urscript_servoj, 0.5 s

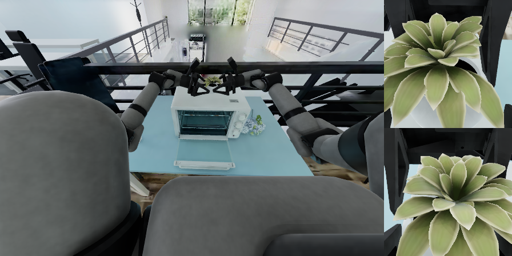R joints -31 27 -11 -92 22 20 -80, 601 -49 361, 3 96 -28, 100 -3 0, 61. L joints -35 22 -17 -88 21 20 -76, 602 -9 359, -2 -96 -29, -100 2 1, 76. Torso joints 680. Base. Camera 60 62 642, 68 1 -73, 0 -100 -1
servoj([-0.5364, 0.4757, -0.1850, -1.6070, 0.3847, 0.3512, -1.3921]) # right
rq_move(83) # right
servoj([-0.6123, 0.3888, -0.3050, -1.5409, 0.3738, 0.3494, -1.3259]) # left
rq_move(39) # left
set_torso([0.680])
set_base([0.000, 0.000, 0.0000])

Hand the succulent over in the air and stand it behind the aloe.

rq_move(95) # right
servoj([-0.6164, 0.3672, -0.3182, -1.5409, 0.3661, 0.3556, -1.3099]) # left
rq_move(53) # left
set_base([0.000, 0.000, -0.0003])
